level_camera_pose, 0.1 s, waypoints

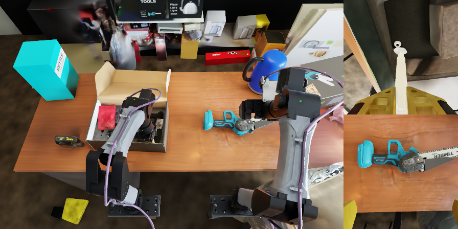R 292 618 358, 0 89 45, 100 2 -2, 93. L -110 793 341, 7 100 -2, 25 0 97, 6. Camera 923, -2 87 49, 100 2 0
R573655339500589545600502498093 L473698335507600498525500597006

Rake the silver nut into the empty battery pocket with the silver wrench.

R573654339 L471698337507600496528501596000
